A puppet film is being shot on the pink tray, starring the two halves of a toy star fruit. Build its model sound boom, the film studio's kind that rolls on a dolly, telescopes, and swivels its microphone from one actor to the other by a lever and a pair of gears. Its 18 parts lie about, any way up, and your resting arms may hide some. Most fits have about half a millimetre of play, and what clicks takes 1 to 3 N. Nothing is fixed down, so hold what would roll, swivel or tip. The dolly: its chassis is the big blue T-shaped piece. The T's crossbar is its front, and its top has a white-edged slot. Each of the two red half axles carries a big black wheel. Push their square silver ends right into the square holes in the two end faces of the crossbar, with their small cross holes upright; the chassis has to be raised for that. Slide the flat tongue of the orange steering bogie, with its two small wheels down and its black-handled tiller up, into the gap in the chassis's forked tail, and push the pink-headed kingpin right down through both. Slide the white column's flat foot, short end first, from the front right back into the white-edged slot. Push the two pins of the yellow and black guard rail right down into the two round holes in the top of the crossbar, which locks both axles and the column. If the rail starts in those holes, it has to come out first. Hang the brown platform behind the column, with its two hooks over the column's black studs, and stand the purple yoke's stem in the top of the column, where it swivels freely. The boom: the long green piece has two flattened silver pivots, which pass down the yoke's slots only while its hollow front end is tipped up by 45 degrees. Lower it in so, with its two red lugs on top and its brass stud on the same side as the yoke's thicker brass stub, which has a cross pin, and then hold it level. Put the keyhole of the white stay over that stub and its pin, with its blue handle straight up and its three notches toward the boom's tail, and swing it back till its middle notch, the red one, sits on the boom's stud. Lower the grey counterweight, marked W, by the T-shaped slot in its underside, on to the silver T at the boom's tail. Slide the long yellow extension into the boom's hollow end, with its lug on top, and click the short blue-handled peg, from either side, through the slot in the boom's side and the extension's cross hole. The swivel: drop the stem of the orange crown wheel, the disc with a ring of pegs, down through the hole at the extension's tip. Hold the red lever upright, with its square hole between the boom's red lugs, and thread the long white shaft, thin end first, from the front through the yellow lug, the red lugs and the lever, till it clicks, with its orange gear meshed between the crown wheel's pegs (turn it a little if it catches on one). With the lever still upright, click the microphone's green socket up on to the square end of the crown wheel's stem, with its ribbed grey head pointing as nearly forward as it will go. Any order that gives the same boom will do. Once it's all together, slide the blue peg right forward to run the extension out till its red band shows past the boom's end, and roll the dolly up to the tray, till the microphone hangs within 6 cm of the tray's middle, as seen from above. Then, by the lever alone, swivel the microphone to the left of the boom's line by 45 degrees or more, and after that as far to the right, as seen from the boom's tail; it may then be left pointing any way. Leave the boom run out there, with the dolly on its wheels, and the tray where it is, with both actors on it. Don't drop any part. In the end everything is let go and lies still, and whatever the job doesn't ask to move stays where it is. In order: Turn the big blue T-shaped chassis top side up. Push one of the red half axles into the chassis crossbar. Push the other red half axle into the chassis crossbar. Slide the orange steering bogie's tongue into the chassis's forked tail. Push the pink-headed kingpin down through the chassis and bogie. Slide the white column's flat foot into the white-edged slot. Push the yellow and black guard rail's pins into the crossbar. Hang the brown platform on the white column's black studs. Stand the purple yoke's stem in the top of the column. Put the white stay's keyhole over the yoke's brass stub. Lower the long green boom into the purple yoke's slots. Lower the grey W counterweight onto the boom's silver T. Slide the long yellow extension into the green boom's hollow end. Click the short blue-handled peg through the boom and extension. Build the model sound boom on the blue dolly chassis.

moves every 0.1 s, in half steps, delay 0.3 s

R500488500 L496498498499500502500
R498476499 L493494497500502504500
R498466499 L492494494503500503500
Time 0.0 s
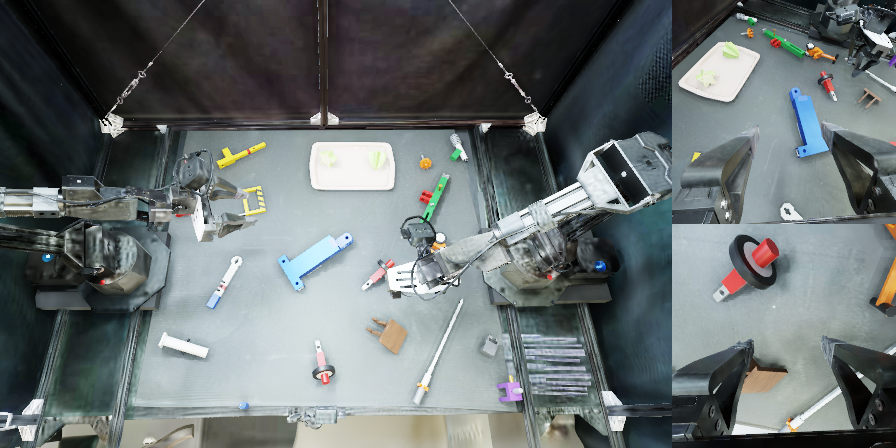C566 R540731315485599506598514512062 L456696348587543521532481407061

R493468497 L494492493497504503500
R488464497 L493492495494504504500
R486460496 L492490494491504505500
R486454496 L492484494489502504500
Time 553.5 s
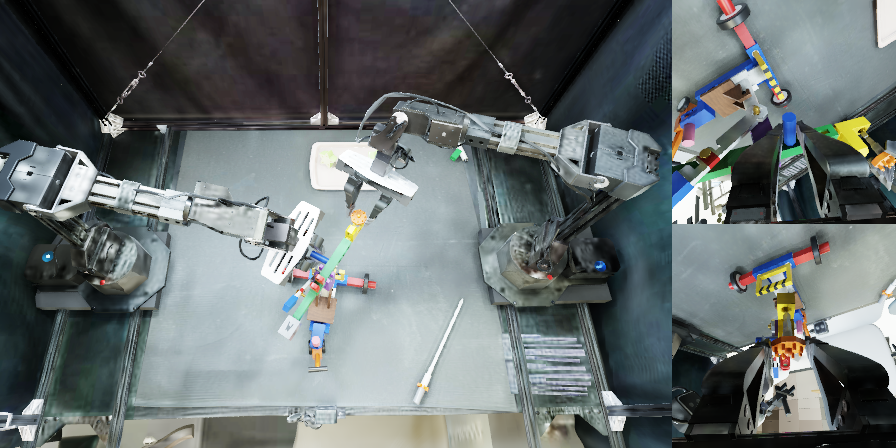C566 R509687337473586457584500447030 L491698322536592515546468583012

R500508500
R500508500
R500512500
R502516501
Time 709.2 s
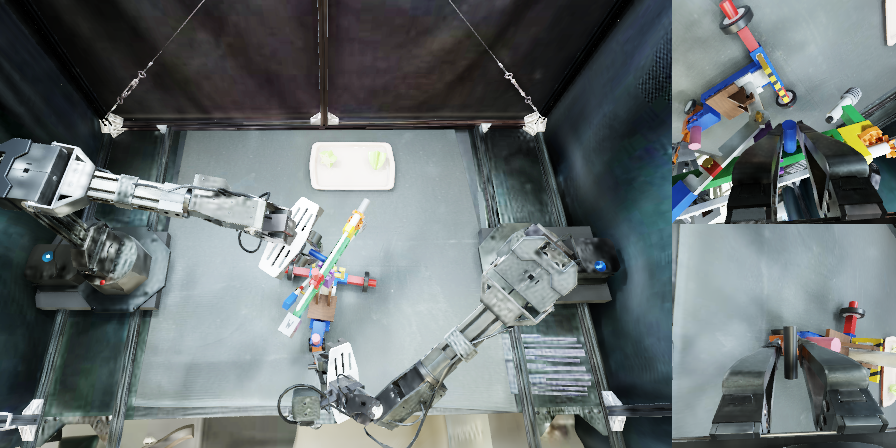C566 R489725279446570546493441581011 L491700324536593510550472582011

L518496538
L516496538
L515496531
L512498527
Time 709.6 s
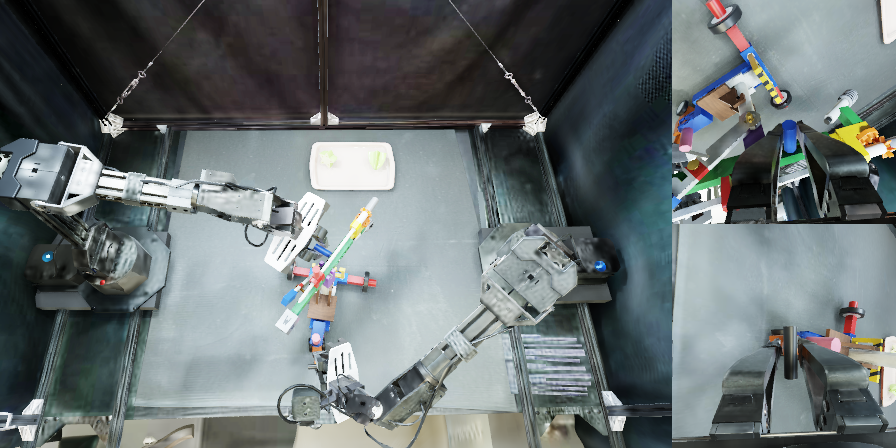C566 R489725279446570546493441581011 L493700327536593510551472581011

L510496526
L509496525
L510496526
L510496526
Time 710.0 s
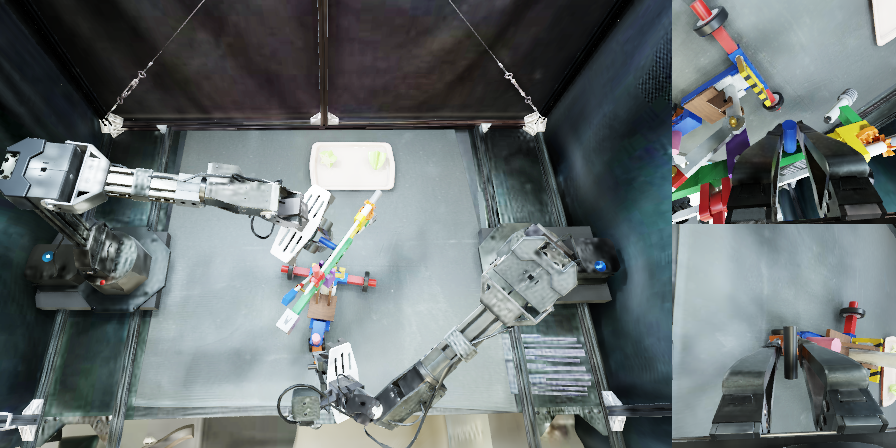C566 R489725279446570546493441581011 L496700331536593509551472582011

L508494521
L504494515
L501496513
L502494512
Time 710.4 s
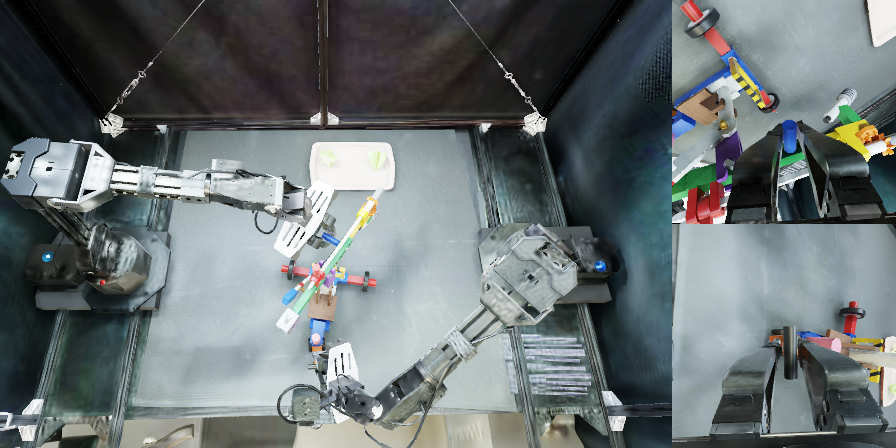C566 R489725279446570546493441581011 L497700333536593509551472582011

L501496513
L501496513
L501496509
L501496507
L501496503
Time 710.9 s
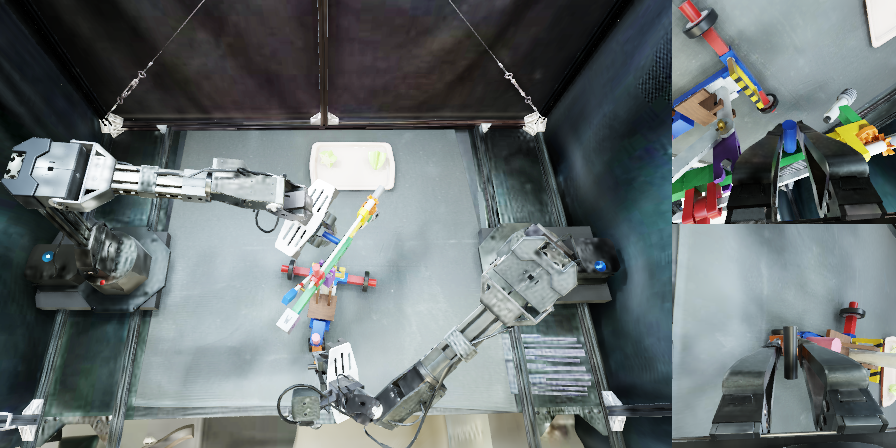C566 R488725279446570546493441581011 L497700334536593509550472582011

L502496501
L502496501
hold
hold
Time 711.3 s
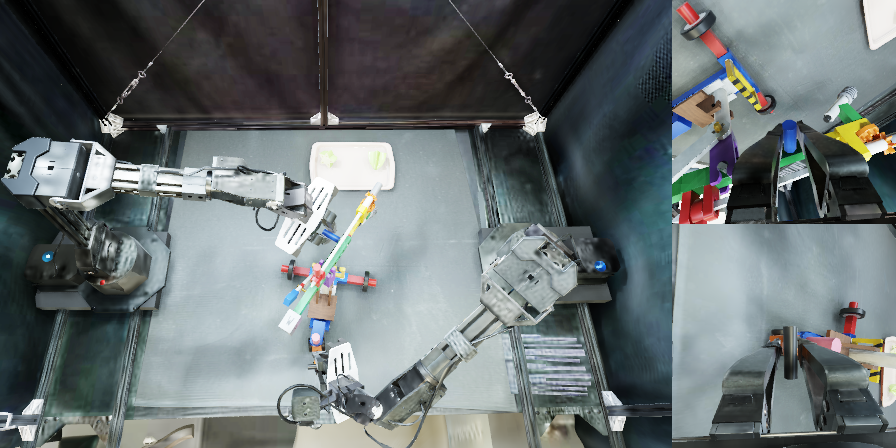C566 R488725279446570546493441581011 L497700335536593510550472582011

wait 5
L501498503
L502500505
L503500508
L505500509
L505502504
L502504505
L501504503
L501504503
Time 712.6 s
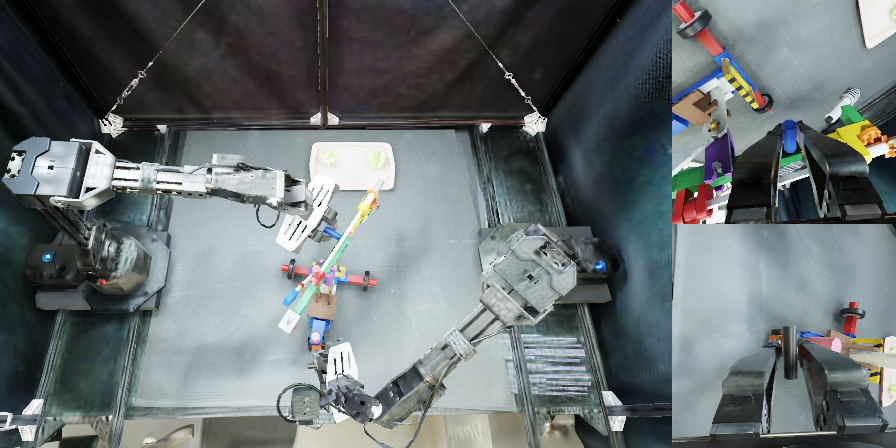C566 R488725279446570546493441581011 L498699336537592510550471582011

L500504504
L500504504
L501506503
L501504503
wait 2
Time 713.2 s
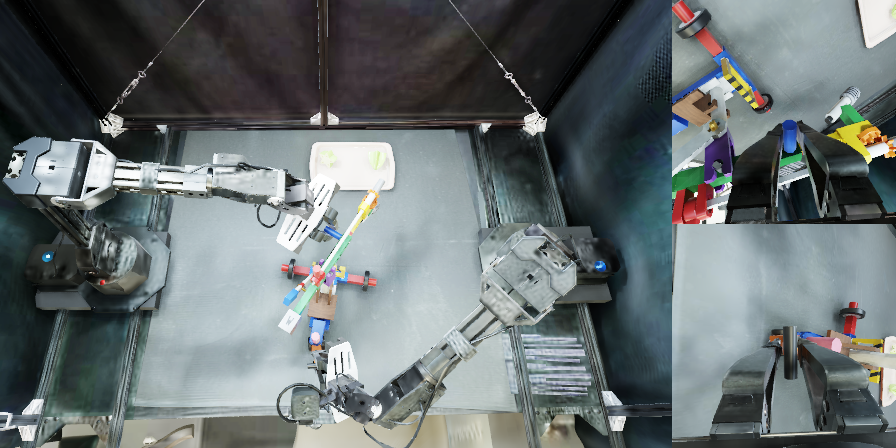C566 R488725279446570546493441581011 L498699336537593510550472582011

L497504501
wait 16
L500500500500500500521
L500500500500500500521
L500500500500500500516
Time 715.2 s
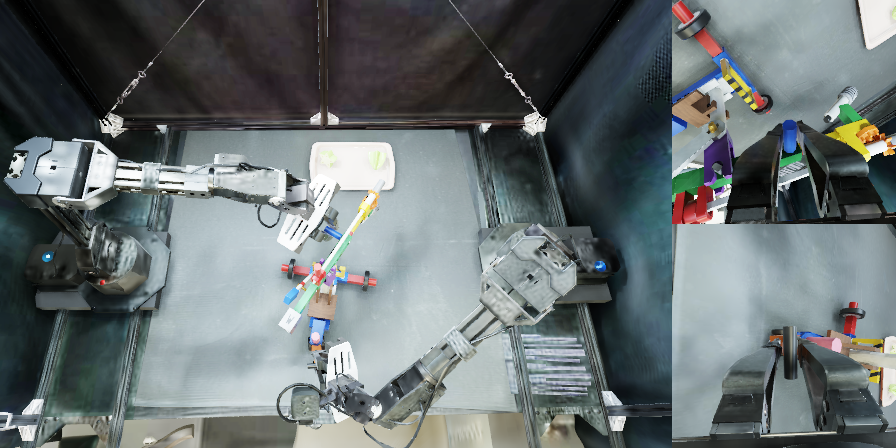C566 R488725279446570546493441581011 L498700336536593510550472582011

L502498494
R498498504 L501500494
R498498504 L501500494
R498500504 L501500494
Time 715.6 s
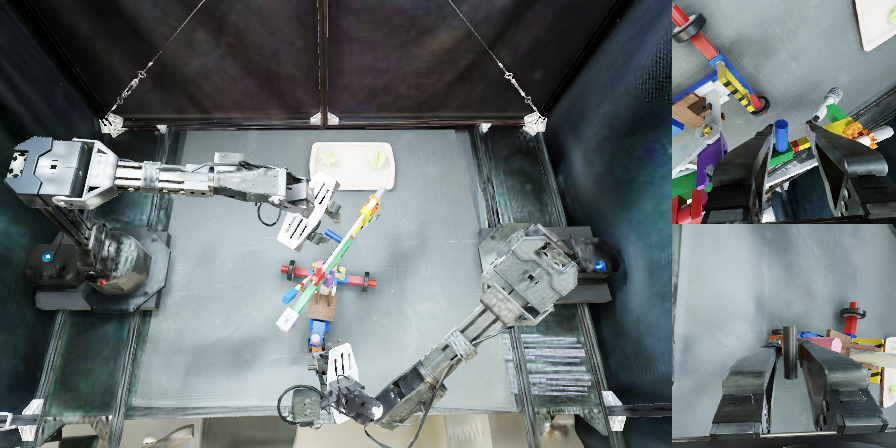C566 R489725278445570546493442581011 L498700337536593510549472582031

L491478492
R498500504 L482454490
L478432490
L479424489
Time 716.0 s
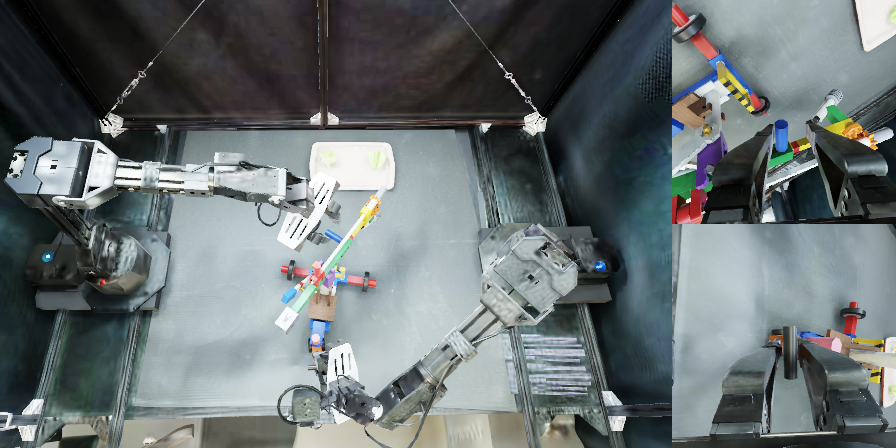C566 R489725278445570546493441581011 L498700337536593510549472582031

L486446492
L497468492
L502484494
L502488494
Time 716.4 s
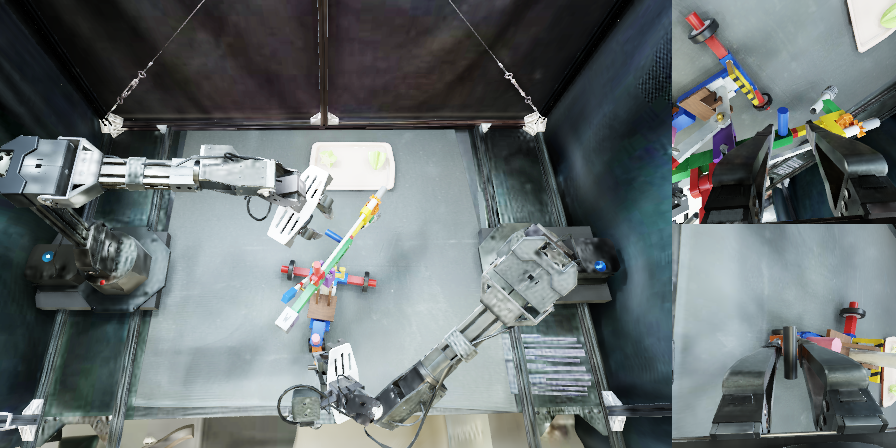C566 R489725278445570546493441581011 L494692336535593510549472582031

L504486495
L504486495
L503490497
L502496496
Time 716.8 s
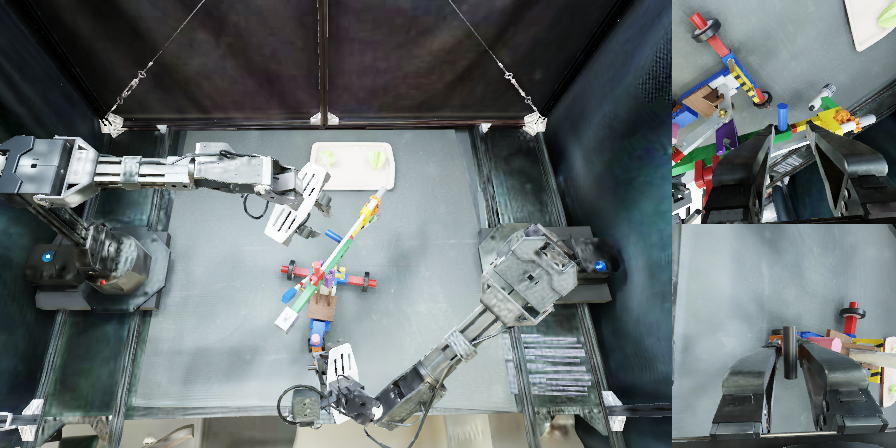C566 R488725278445570546493441581011 L493690336535593510549472582031

L501496498
hold
hold
hold
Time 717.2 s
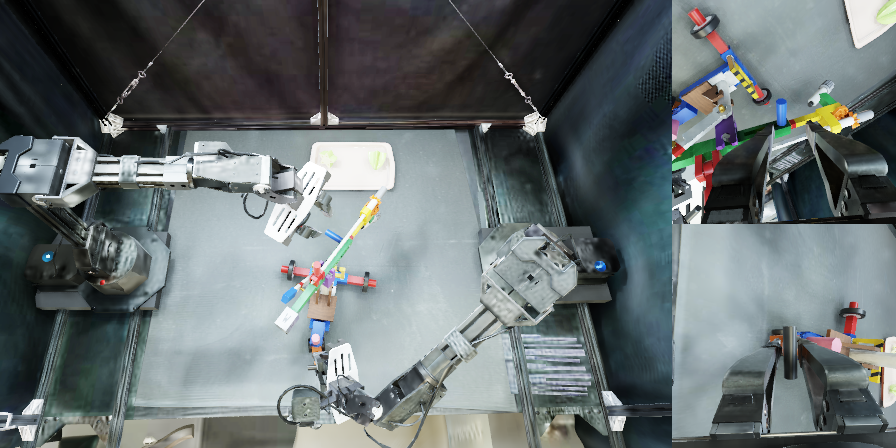C566 R488725278445570546493441581011 L494689336536593510549472582031

L490494502500506496500
L480490502498512490500
L479494504497508492500
L481500509497514486500
L483504510501522478500
L484502513502526470500
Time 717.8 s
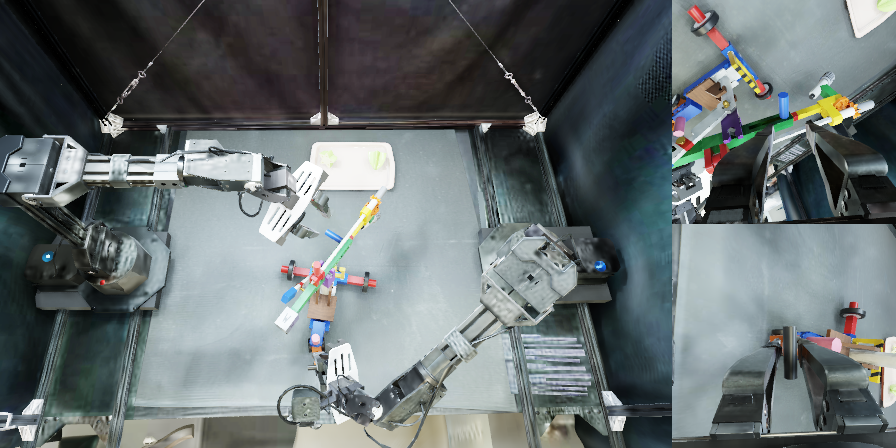C566 R488725278445570546493441581011 L493687334540591508552470580031

L484502513503524468500
L483504510507522468500
L483504510510520467500
R497500501500512500490 L483506510514518467500
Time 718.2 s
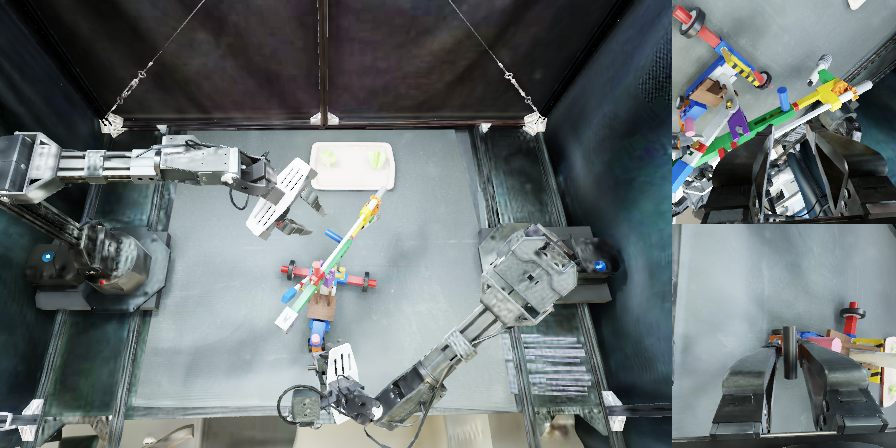C566 R488725278445570546493441581011 L490684334554584501559461570031

R492500503500524500490 L484508511517516466500
R492500503498532499490 L484506513519512467500
R492498503497534501490 L484508513522508468500
R492500503497534501490 L483506514526506470500
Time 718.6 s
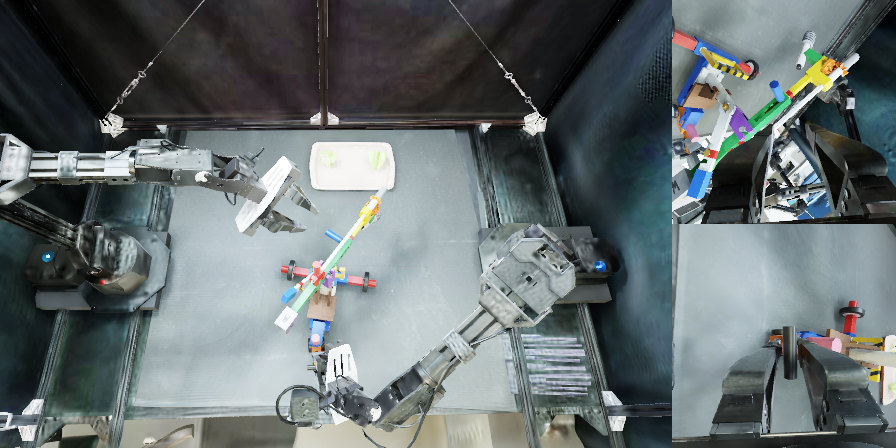C566 R488725278447570548495441581011 L487682335571570498559442557031

R489500504498536499490 L484506513528504471500
R491500507500536500490 L483508508531502474500
R491498507500536500490 L482510507532500477500
R495500511500528500490 L483508504537500479500
